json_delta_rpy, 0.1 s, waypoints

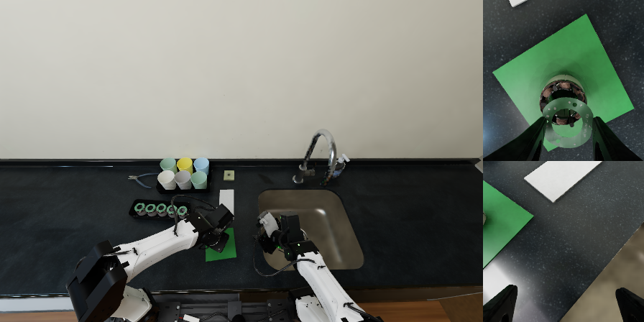R 248 -142 84, 48 50 -72, 71 -70 -1, 74. L 222 29 74, 18 -14 -97, -48 -88 4, 38. Camera -42 -38 849, 66 -3 -75, -2 -100 2

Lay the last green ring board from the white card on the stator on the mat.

{"right": {"position": {"x": 0.4, "y": 0.4, "z": 0.2}, "rotation": {"roll": -0.4, "pitch": -0.5, "yaw": 0.0}}, "left": {"position": {"x": 10.4, "y": -1.1, "z": 11.1}, "rotation": {"roll": 0.1, "pitch": -3.4, "yaw": -0.6}, "grip": 0.29}}
